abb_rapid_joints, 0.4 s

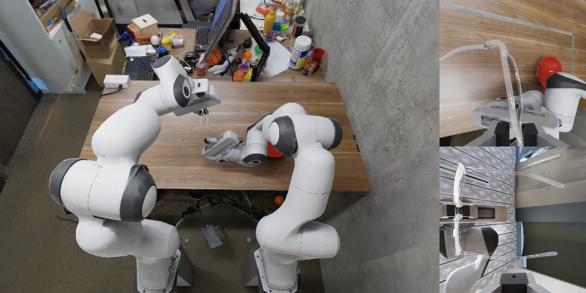R joints -8 36 19 -134 102 65 -33, 416 46 254, -1 79 61, -1 61 -79, 0. L joints -9 -10 -6 -128 -30 121 46, 479 60 366, 0 -43 -90, 0 -90 43, 10. Camera -185 -1 1176, 53 -1 -85, 0 -100 1
T_ROB_R: MoveAbsJ [-8.1,36.0,18.8,-133.7,101.8,65.3,-33.2], vmax, fine, tool0;
T_ROB_R: g_MoveTo 0.0;
T_ROB_L: MoveAbsJ [-8.5,-9.8,-6.1,-128.0,-29.9,121.2,45.6], vmax, fine, tool0;
T_ROB_L: g_MoveTo 9.7;

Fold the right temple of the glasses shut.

T_ROB_R: MoveAbsJ [-4.6,39.6,26.1,-133.5,107.3,62.7,-36.2], vmax, fine, tool0;
T_ROB_L: g_MoveTo 0.0;
